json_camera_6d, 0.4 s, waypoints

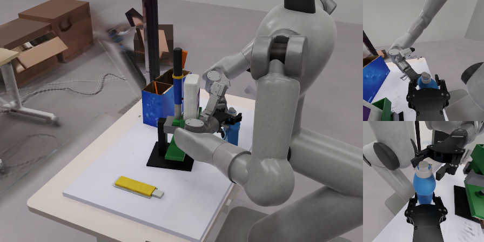R 179 42 1516, 20 78 -60, -98 11 -18, 47. L 175 -27 1445, 54 -28 79, 83 30 -47, 60. Camera 935, 0 -84 -54
{"right": {"position": [0.179, 0.042, 1.516], "rotation": [0.074, -0.618, -0.783, -0.978, 0.109, -0.179], "gripper": 0.047}, "left": {"position": [0.175, -0.027, 1.445], "rotation": [0.109, -0.912, -0.395, 0.832, 0.301, -0.467], "gripper": 0.060}}

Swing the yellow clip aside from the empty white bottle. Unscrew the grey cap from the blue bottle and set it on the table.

{"right": {"position": [0.179, 0.042, 1.516], "rotation": [0.073, -0.618, -0.782, -0.978, 0.109, -0.177], "gripper": 0.001}, "left": {"position": [0.181, -0.030, 1.455], "rotation": [0.110, -0.912, -0.394, 0.832, 0.302, -0.466], "gripper": 0.060}}
